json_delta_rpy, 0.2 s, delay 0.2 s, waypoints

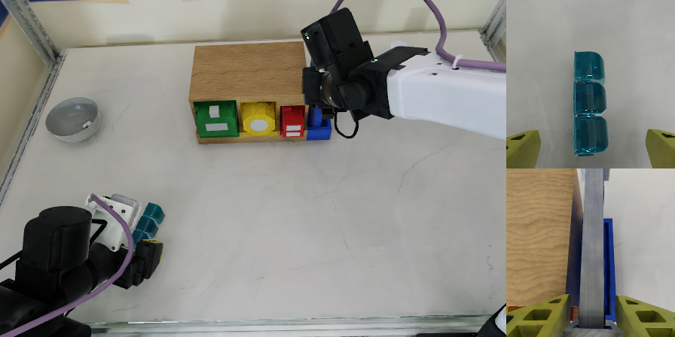R 440 -98 145, 73 3 -68, 1 -100 -3, 28. L 187 246 54, 66 -19 -73, -33 -94 -5, 70. Camera -41 14 619, 54 4 -84, -1 -100 -5

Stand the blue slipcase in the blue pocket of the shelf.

{"right": {"position": {"x": -20.0, "y": 0.2, "z": 0.0}, "rotation": {"roll": -0.4, "pitch": 0.5, "yaw": 0.7}, "grip": 0.44}, "left": {"position": {"x": 27.9, "y": -8.2, "z": -22.0}, "rotation": {"roll": 0.1, "pitch": -1.5, "yaw": 1.9}, "grip": 0.76}}
